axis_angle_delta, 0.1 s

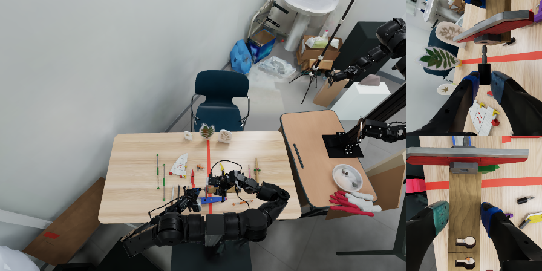R 215 -38 178, -3 43 -90, 99 -8 -7, 32. L 219 55 177, 67 -66 -34, -56 -14 -82, 12. Camera -97 46 1329, 49 -3 -87, -4 -100 1

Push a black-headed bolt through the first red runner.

right position: 0.0 0.0 0.0; gripper: 0.0
left position: -0.1 -0.4 0.2; rotation: 0.99 0.00 -0.11 0.5; gripper: 0.0
